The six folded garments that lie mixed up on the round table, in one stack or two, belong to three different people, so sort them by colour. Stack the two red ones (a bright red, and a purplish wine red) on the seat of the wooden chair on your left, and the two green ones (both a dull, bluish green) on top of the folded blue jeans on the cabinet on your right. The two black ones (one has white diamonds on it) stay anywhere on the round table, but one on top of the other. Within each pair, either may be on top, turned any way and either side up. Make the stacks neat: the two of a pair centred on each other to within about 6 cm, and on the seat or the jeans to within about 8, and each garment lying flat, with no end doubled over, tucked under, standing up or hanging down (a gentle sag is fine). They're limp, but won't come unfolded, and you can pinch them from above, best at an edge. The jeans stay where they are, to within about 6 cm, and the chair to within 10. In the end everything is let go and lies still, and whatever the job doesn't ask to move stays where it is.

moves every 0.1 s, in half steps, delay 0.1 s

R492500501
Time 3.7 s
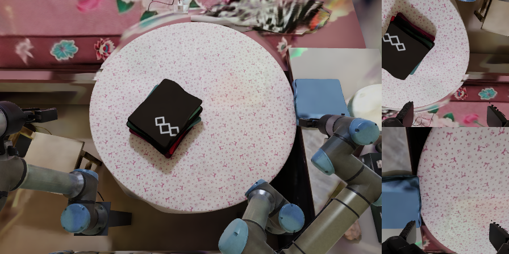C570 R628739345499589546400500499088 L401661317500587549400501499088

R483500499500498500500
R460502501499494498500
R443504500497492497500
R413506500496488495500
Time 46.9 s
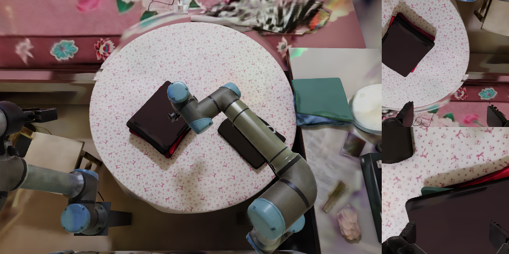C570 R491771363505598517423515438088 L401661317500587549400501499088

R348476443503482501500
R350478443503484501500
R353478444501484502500
R369482449501484502500
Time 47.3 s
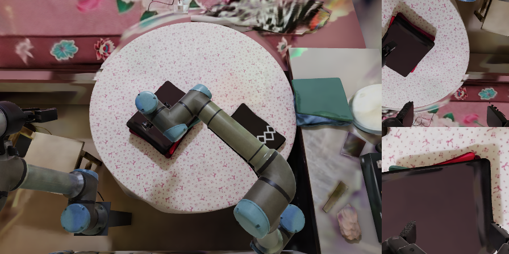C570 R467767354503598519429515431088 L401661317500587549400501499088

R382484455501486502500
R408488464503488501500
R423488471503492501500
R452494482
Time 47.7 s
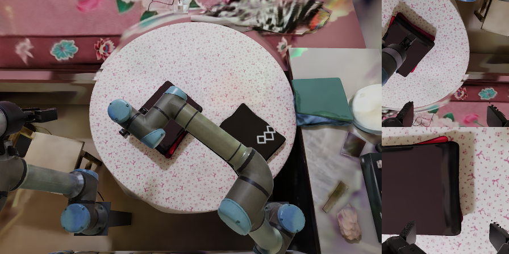C570 R444764345500598520435515425088 L401661317500587549400501499088

R466496488500496500500
R488500496
R495498497
hold
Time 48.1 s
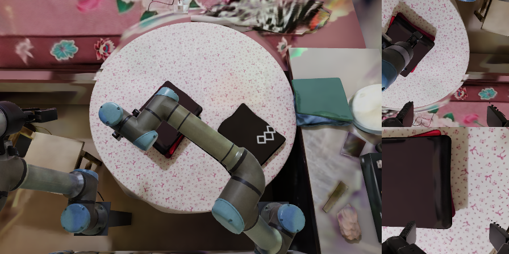C570 R440763344499598520437515424088 L401661317500587549400501499088

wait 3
R501508502
R499516504
R497538509497500497500
R496550514496500495500
R495580523496500493500
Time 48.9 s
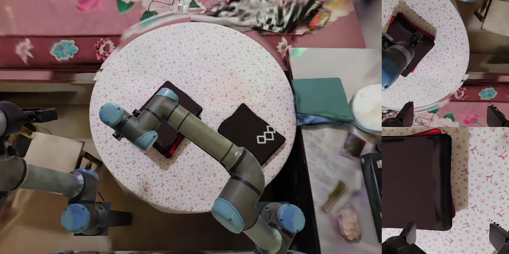C570 R440769345501598519437515424088 L401661317500587549400501499088

R494594527497500492500
R492614532494500489500
R492620532494500489500
R493616530495500491500
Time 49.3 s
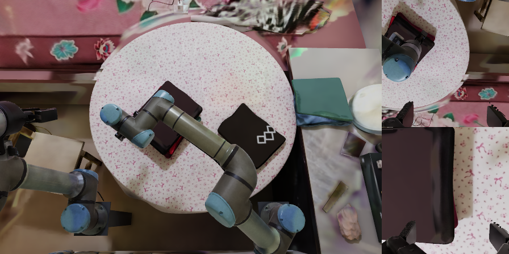C570 R438788350507599516438516423088 L401661317500587549400501499088

R494608525496500493500
R496590518496500493500
R497578516498500494500
R499552509
